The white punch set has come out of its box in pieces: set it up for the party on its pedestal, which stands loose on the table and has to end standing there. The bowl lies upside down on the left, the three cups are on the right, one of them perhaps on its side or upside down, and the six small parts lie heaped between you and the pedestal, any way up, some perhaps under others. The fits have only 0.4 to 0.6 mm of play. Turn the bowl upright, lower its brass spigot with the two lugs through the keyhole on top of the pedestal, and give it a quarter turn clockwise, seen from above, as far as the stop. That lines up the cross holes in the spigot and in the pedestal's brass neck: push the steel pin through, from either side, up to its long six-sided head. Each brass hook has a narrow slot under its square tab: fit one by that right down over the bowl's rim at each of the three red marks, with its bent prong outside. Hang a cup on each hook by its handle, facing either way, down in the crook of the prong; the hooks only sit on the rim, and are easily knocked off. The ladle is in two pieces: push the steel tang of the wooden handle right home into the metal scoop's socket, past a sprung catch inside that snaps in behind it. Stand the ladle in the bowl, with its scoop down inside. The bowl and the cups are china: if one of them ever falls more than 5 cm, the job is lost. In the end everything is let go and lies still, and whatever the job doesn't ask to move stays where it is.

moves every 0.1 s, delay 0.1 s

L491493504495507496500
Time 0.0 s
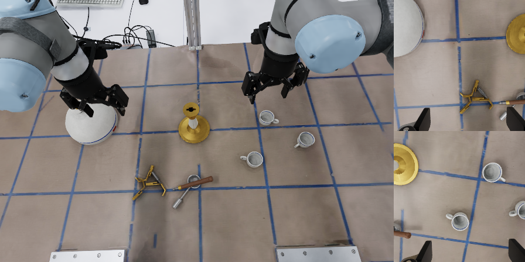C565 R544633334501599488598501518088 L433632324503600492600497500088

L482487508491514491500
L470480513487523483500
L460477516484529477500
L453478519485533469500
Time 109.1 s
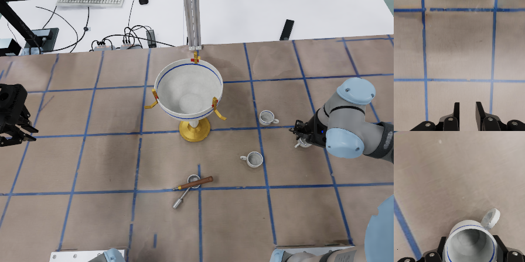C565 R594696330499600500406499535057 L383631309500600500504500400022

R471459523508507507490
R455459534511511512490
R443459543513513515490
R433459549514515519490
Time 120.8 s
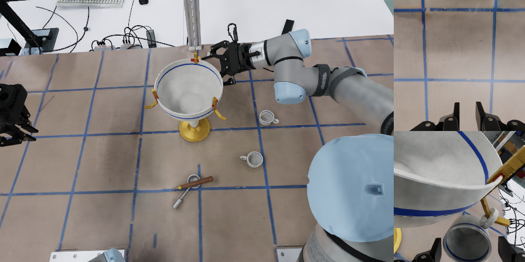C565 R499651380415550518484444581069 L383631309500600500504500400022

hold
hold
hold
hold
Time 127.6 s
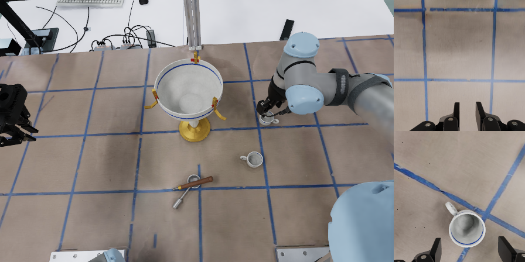C565 R561683354500600499414500449069 L383631309500600500504500400022

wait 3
R499508501
R499517502
R499528502
R499535502
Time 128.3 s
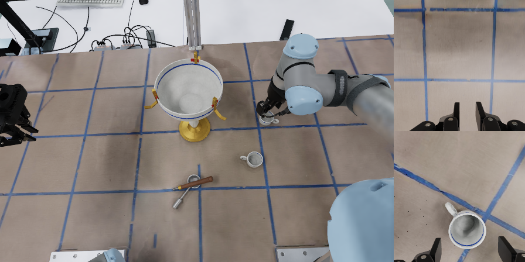C565 R561684354500600499414500449069 L383631309500600500504500400022

R499537502
R499537501
R499531501
R500526500
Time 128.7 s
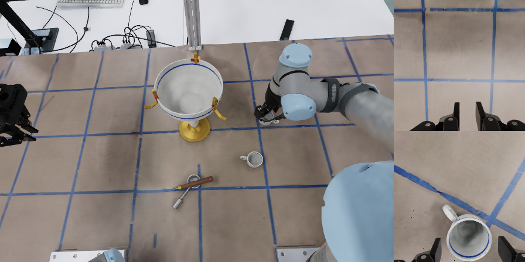C565 R561693355500600499414500449069 L383631309500600500504500400022

R500517500
R500511500
R500506500500500501493
R500503500500500501493
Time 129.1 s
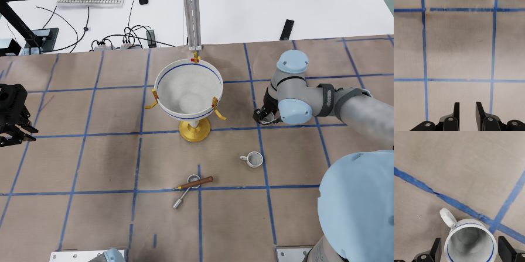C565 R561698355500600499414500449069 L383631309500600500504500400022

R500501500500500501460
R500501500500500500460
R500500500500500500460
R500500500500500500460
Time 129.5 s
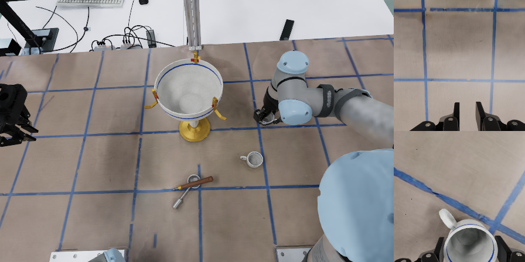C565 R561698355499600499414499449059 L383631309500600500504500400022

R500497499500500500460
R500497499500500500460
R500497499500500500460
R500498499
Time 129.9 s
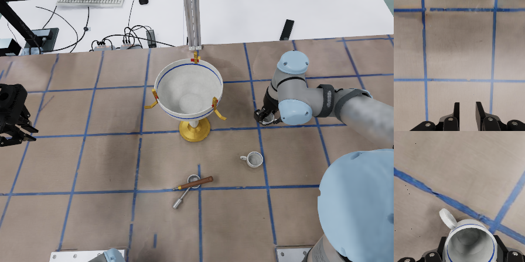C565 R561698355499600499414499449057 L383631309500600500504500400022

R500498500
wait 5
R500494500
R500487500
R498477499499502501490
R497468497497505501490
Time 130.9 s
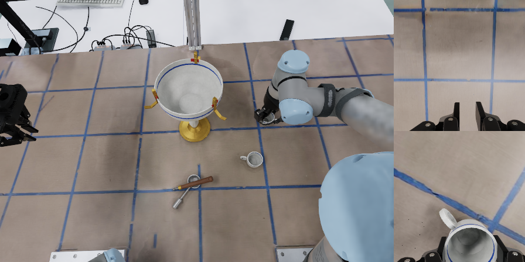C565 R561696354499600499414499449057 L383631309500600500504500400022

R491463491492512504490
R486460486487520506490
R480459479480529507490
R475459473474537508490
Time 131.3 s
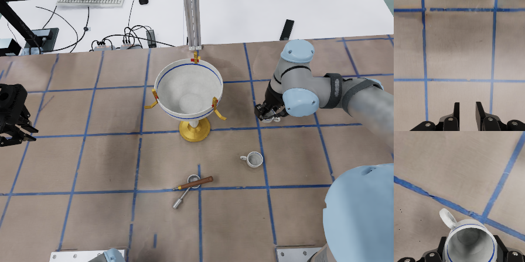C565 R559688353497600494410494456057 L383631309500600500504500400022

R472460469469542507490
R470460467465545506490
R469462465463546503490
R469462465461547500490
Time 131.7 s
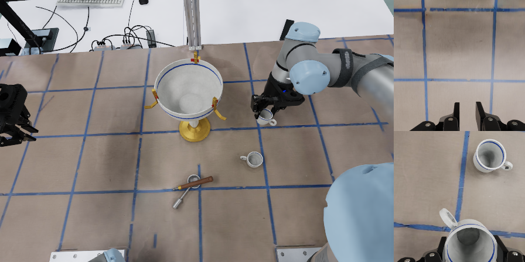C565 R553679346485595473402482491057 L383631309500600500504500400022

R469462466460546497490
R469462466458545495490
R470463467457544493490
R470463468456542491490
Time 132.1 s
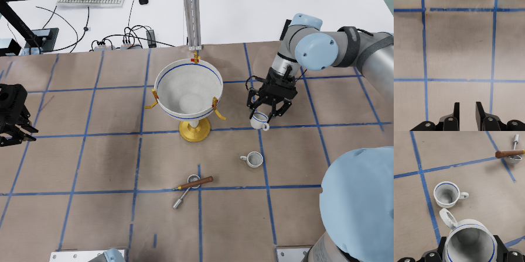C565 R545670337471583452407487533057 L383631309500600500504500400022

R470463468455540488490
R470464469454539487490
R471464469453537484490
R471464470452535483490
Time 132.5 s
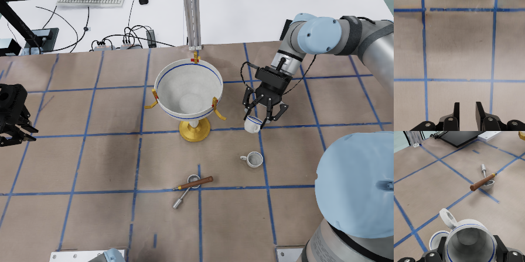C565 R538661329459565436424513563057 L383631309500600500504500400022

R471465471451533482490
R472465472451531481490
R472468476453527481490
R472470479455524481490
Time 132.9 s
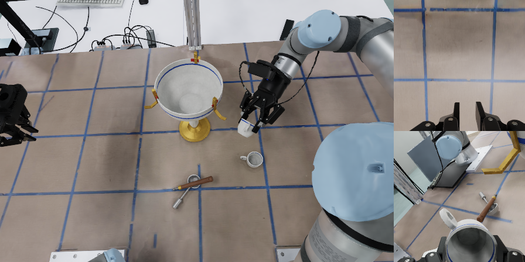C565 R531652322447545428448550569057 L383631309500600500504500400022

R473479488463519485490
R474486496471514488490
R477494503480509492490
R480500508488505495490
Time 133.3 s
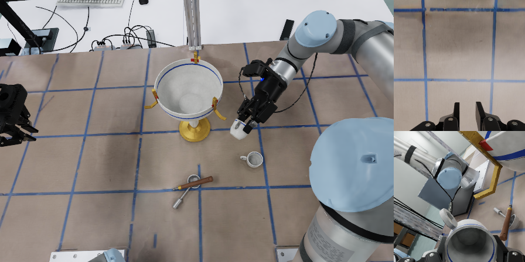C565 R525646318440529426467576556057 L383631309500600500504500400022

R486502508493503497490
R490502506496502498490
R494502504
R497502502
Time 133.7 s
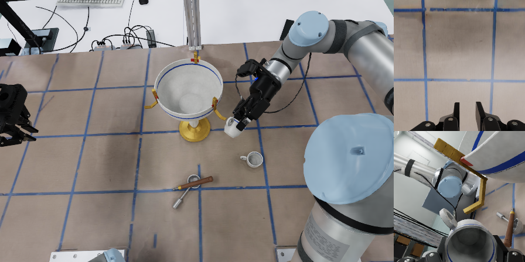C565 R521646320438525426472581551057 L383631309500600500504500400022

R498501501
hold
hold
hold
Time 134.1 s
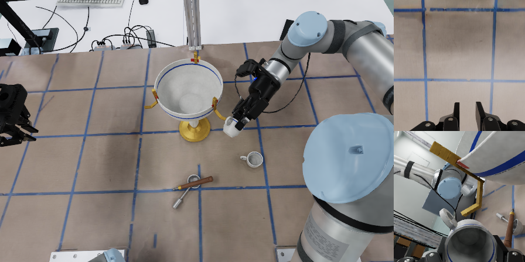C565 R520646320438525426473582550057 L383631309500600500504500400022

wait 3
R501500501501499500490
R502500502
R502500502
R502500502
R500501502
R499501502
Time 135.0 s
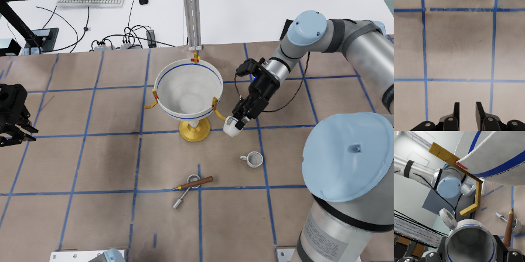C565 R521646320438525426472582551057 L383631309500600500504500400022

R498502502
R498502502
R498502503
R498502503
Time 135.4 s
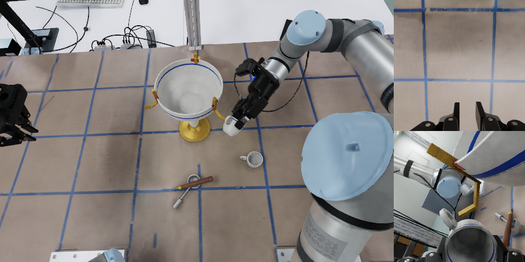C565 R520647321438525425472582551057 L383631309500600500504500400022

R498502503
R498502502
R497502502
R497502502501500501490
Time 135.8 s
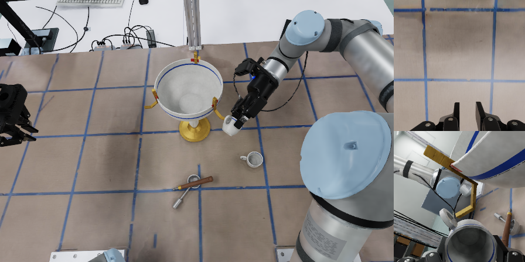C565 R520647322438525425472582551057 L383631309500600500504500400022

R497502503
R497502503
R497502503
R498501502
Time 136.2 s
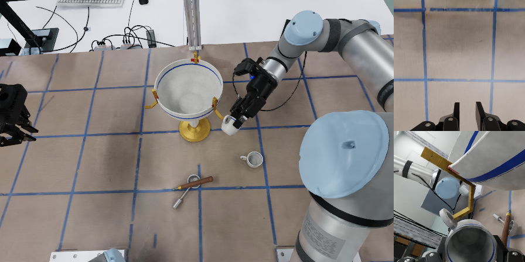C565 R519647322438525426472581551057 L383631309500600500504500400022

R498502502
R498502502501500501490
R498502503
R497502503502500502490
R497502503502500502490
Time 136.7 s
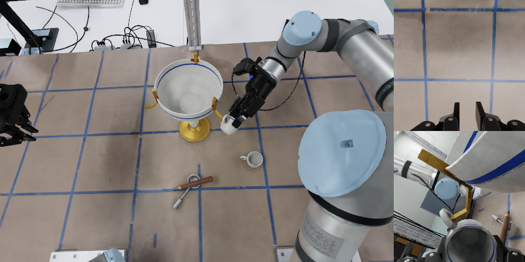C565 R519648323438525426471581551057 L383631309500600500504500400022

R497502503502500502490
R497502503502500502490
R498502502
R498502502502500502490
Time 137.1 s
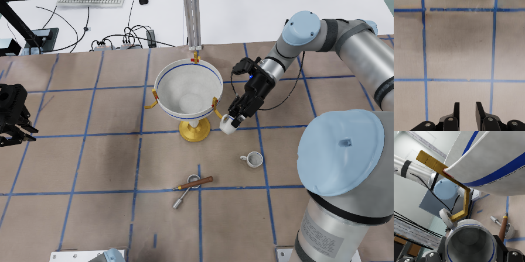C565 R518648323438525426470579553057 L383631309500600500504500400022

R498502502502500502490
R498502503502500502490
R497502503503500502490
R497502503503500503490
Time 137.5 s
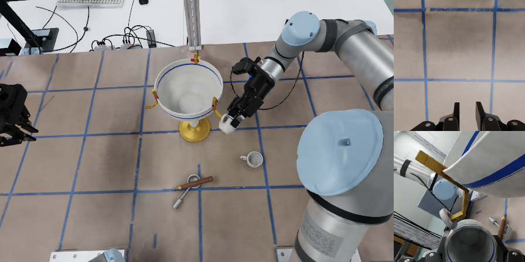C565 R517649324437525426468578554057 L383631309500600500504500400022

R497502503503500503490
R497502503503500503490
R498501502
R498501502
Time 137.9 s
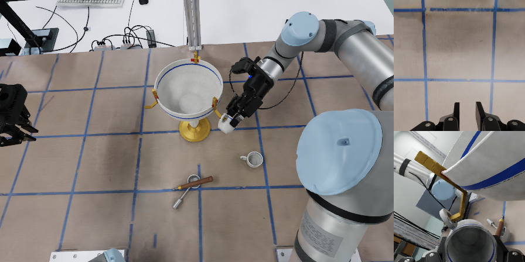C565 R517649324437526427467576556057 L383631309500600500504500400022

R498501502502500502490
R497502503502500502490
R497502503503500503490
R497502503503500503490
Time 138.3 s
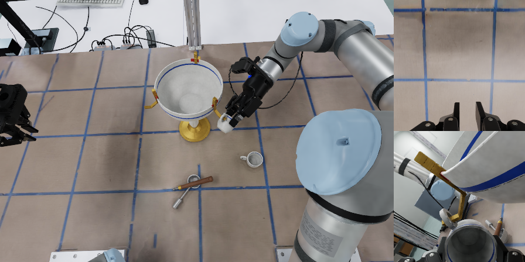C565 R516649325436526427465575557057 L383631309500600500504500400022

R497502503503500503490
R498502502502500502490
R498502502503500503490
R498502502503500503490
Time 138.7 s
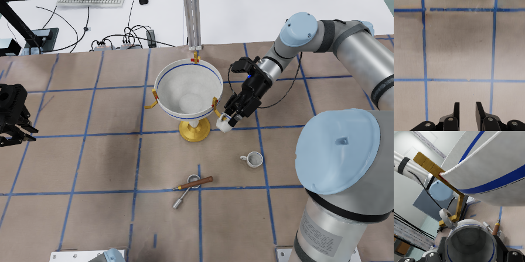C565 R515650326436526428464573558057 L383631309500600500504500400022

R497502503504500504490
R497502502504500504490
R497502502504500504490
R497502502504500504490
